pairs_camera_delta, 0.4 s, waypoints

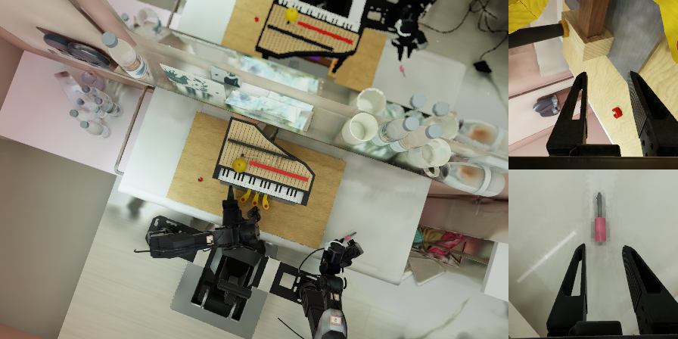R 352 292 1227, 55 -29 78, 53 84 -6, 29. L -84 80 1153, -2 -82 57, 2 57 82, 32. Camera 1296, 0 -6 -100

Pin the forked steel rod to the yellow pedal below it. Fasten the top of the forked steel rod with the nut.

R: grip=+1 | L: position x=-22 y=-6 z=+10 rotation rx=-1.5 ry=+16.5 rz=-18.5 grip=+1
